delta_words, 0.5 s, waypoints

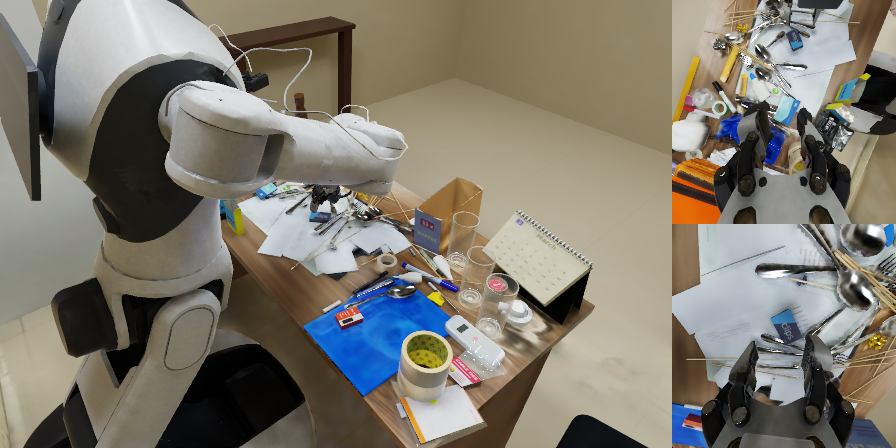R -44 715 1015, -29 93 21, 58 0 82, 63. L -234 572 1187, 58 74 -34, -51 1 -86, 34. Camera 784, 0 61 79, 100 0 0

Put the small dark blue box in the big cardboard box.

R right 3 down 1 away 2 tipnear 1 ccw 1 tipright 1 open 1 L tipaway 0 open 2
